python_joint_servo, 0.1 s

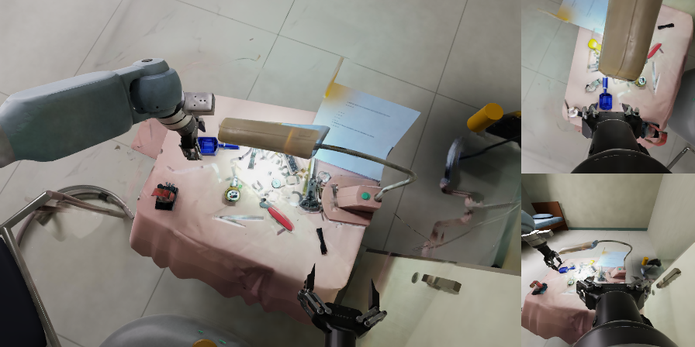R joints -78 37 16 138 62 -29 43, 427 -200 234, 82 14 -55, 15 -99 -2, 104. L joints -27 -63 88 -56 -49 35 45, 601 191 59, 5 -13 -99, -94 -35 0, 74. Camera 357 -67 949, 25 10 -96, 38 -93 0
right.servo_j([-1.369, 0.648, 0.284, 2.416, 1.088, -0.515, 0.747])
right.gripper.move(0.104)
left.servo_j([-0.463, -1.093, 1.534, -0.986, -0.856, 0.608, 0.780])
left.gripper.move(0.074)

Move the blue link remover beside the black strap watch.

left.servo_j([-0.464, -1.118, 1.550, -0.938, -0.844, 0.593, 0.816])
